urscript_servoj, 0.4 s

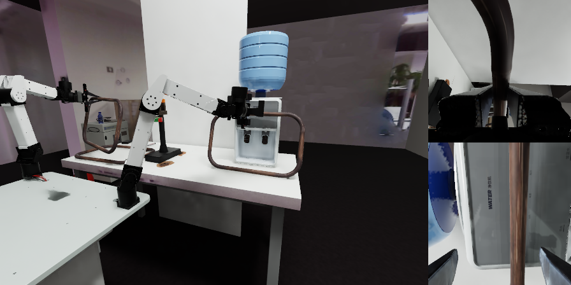R joints -49 109 87 18 -47 88, 456 -620 322, 100 -1 -4, -4 2 -100, 65. L joints 26 81 71 3 60 98, 421 330 375, 80 -59 -8, 6 -4 100, 20. Camera -436 -820 377, 90 37 -23, 38 -92 -1
servoj([-0.8537, 1.9097, 1.5254, 0.3150, -0.8142, 1.5290]) # right
rq_move(67) # right
servoj([0.4606, 1.4152, 1.2399, 0.0490, 1.0474, 1.7109]) # left
rq_move(198) # left

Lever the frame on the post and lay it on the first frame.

servoj([-0.8876, 2.0921, 1.6906, 0.3705, -0.8662, 1.5485]) # right
rq_move(66) # right
servoj([0.5201, 1.3132, 1.1283, 0.0162, 0.9992, 1.6948]) # left
rq_move(255) # left
